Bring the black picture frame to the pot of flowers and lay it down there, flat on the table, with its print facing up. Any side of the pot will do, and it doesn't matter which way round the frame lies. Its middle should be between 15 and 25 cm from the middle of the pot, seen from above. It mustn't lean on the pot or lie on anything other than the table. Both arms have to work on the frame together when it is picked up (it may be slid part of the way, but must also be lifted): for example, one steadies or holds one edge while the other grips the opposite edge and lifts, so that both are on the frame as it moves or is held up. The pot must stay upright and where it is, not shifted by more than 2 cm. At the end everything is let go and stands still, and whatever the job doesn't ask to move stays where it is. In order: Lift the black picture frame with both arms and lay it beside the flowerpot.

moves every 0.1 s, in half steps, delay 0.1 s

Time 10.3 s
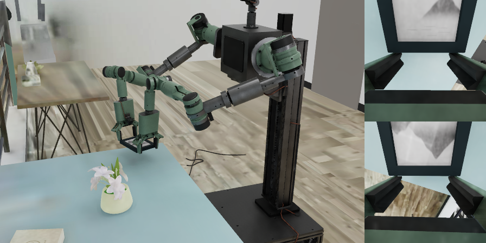C520 R435705728508599492422501438077e464649797 L462706695493599510578499562077e512622623 E500548

R504500495 L498498506
R503498497 L498498506
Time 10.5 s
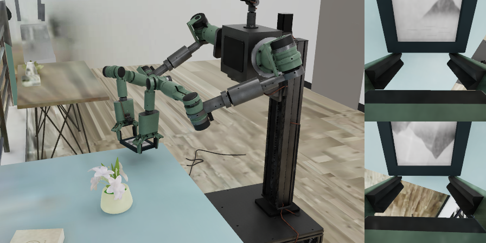C520 R435705728508599492422501438077e464649797 L462706695493599510578499562077e512622623 E500548

R503498497 L496498505
R504498495 L496498505
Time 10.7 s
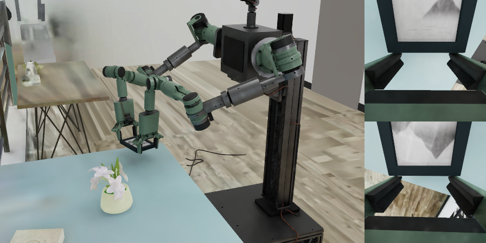C520 R435705728508599492422501438077e464649797 L462706695493599510578499562077e512622623 E500548

R504498495 L496498505 B502503505
R503500497 L496498505 B503508511
R503500497 L496496505 B504512515
R504498495 L496498505 B505516518
